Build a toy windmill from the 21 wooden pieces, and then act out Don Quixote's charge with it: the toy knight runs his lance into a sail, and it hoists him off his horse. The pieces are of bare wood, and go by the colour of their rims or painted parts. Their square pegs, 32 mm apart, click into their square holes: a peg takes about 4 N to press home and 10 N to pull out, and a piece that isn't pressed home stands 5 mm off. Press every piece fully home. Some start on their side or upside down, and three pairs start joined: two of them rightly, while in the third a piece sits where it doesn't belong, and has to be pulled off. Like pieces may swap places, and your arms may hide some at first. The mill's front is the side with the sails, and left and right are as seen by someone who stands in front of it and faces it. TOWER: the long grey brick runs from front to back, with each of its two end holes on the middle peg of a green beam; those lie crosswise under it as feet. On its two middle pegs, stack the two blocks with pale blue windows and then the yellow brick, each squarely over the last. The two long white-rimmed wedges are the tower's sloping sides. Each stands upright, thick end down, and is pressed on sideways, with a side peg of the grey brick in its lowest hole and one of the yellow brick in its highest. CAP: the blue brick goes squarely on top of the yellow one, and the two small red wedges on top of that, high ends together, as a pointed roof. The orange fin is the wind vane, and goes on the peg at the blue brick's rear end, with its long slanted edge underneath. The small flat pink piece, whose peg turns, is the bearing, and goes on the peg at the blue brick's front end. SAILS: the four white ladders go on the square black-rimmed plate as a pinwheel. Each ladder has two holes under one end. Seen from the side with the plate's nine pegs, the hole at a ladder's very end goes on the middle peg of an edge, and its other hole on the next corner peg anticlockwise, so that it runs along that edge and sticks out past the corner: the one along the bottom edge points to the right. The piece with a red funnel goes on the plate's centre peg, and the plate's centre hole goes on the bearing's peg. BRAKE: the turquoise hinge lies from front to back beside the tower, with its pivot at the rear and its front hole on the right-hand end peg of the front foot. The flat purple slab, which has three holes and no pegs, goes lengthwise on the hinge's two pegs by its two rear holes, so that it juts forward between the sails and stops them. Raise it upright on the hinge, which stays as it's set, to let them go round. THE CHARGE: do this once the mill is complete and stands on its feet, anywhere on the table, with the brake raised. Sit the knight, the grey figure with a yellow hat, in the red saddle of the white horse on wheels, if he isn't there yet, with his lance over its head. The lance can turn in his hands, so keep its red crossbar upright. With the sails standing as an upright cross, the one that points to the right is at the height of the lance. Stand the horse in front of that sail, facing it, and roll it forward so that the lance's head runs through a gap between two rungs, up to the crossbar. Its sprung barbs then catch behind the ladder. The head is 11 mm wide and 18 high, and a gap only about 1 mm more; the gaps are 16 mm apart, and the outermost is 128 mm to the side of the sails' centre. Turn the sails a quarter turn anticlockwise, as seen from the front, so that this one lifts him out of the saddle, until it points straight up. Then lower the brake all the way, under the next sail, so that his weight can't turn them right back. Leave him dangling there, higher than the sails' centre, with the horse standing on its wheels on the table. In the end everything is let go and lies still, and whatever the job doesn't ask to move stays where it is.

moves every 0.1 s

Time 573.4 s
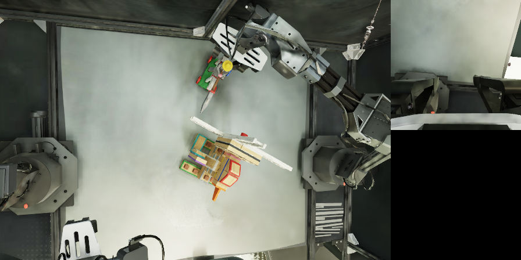C604 R555658299499600499413499549046 L468632191501600496490504599053

R504504500
R504504500
R504504500
R503503500
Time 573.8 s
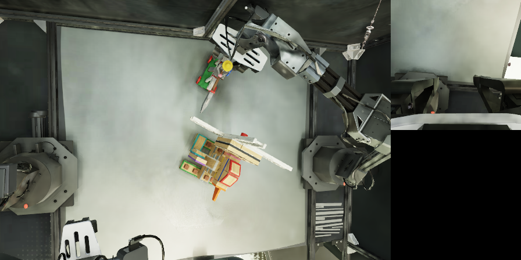C604 R556659298499600499413500549046 L468632191501600496490504599053

R503502500
hold
hold
hold
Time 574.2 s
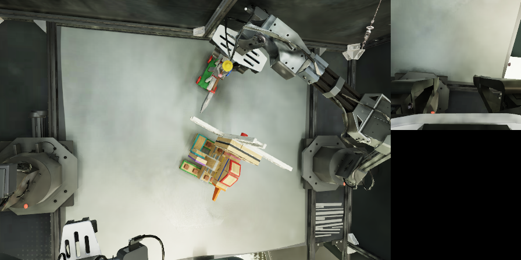C604 R556659298500600498413501549046 L468632191501600496490504599053

R500499502
R500499501
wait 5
R500499501501500501460
R500499501501500501460
R501498500500500500469
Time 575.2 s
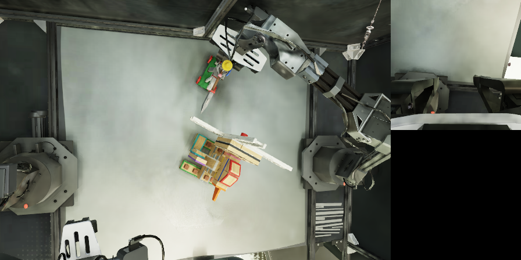C604 R556660298499600498413500549022 L468632191501600496490504599053

R500497499500500500479
R500497500500500500479
R500497500500500500479
R500497501
R500498500
R499498501
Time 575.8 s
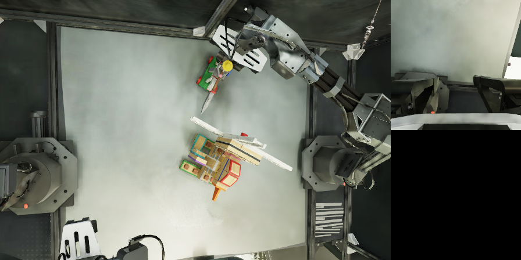C604 R556660298500600498413501549022 L468632191501600496490504599053

R499498501
R499498501
R498498501
R498499501
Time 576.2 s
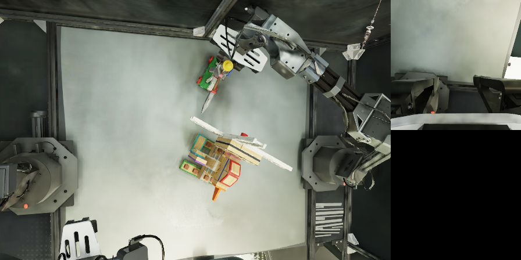C604 R556660298500600498413501549022 L468632191501600496490504599053

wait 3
R499500498
R499501498
R498501496
R496501493
R496501491500501500490
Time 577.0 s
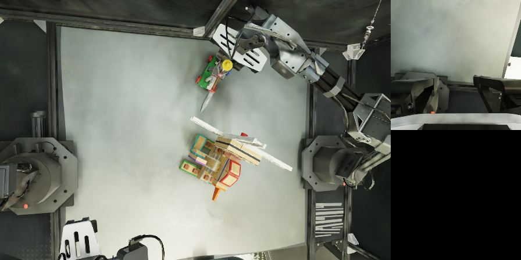C604 R556659298499600498413500550022 L468632191501600496490504599053

R496501489
R495501488
R497500489
R498500491
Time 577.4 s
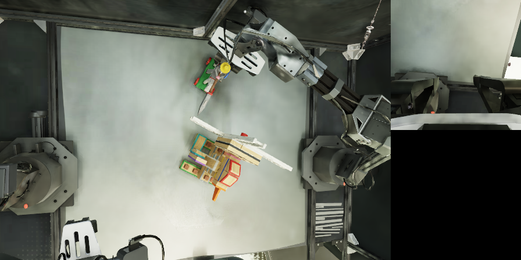C604 R555660297499600499414500551022 L468632191501600496490504599053

R499500493
R499500494
R500500494
R499500494
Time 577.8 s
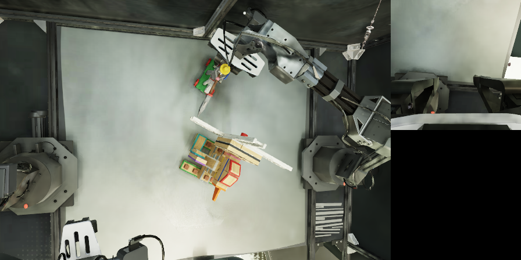C604 R555660296499600498414500551022 L468632191501600496490504599053

R500500496
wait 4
R499499500
R499499499
R498500496
R496499494
